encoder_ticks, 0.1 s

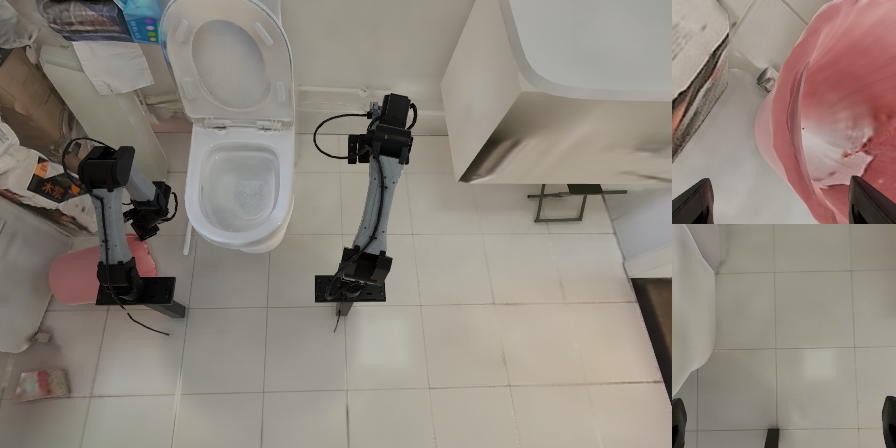R joints -13 77 98 -83 -6 -11, 278 -357 687, 49 0 -87, 0 -100 0, 98. L joints 0 144 51 -6 -48 42, 253 436 222, -10 74 -66, -74 -50 -44, 67. Camera -256 -205 1505, 38 -6 -92, -2 -100 5
1902,2922,3164,1106,1978,1921,98,2052,3682,2629,1979,1502,2526,67

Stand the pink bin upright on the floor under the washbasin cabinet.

1902,2922,3164,1106,1978,1921,98,2028,3854,2684,2123,1378,2595,66
